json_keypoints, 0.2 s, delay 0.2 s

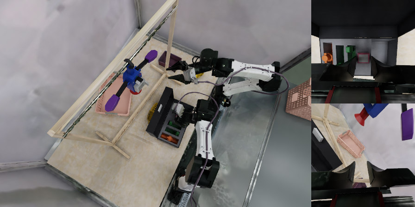R 320 -168 299, 76 63 -17, 55 -47 69, 41. L 179 -33 81, 71 5 -70, 7 -100 -1, 50. Camera 206 209 1007, 14 -27 -95, -89 -46 0
{"right": {"points": [229.4, -243.4, 319.7, 303.2, -153.4, 277.5, 336.8, -181.8, 319.9]}, "left": {"points": [94.1, -38.9, 165.2, 181.5, -67.2, 80.5, 176.9, 2.2, 81.2]}}

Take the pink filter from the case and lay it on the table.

{"right": {"points": [228.8, -242.4, 320.5, 302.0, -151.3, 279.8, 335.1, -179.1, 321.4]}, "left": {"points": [93.1, -39.2, 164.9, 178.1, -43.1, 79.7, 176.8, -23.1, 79.8]}}
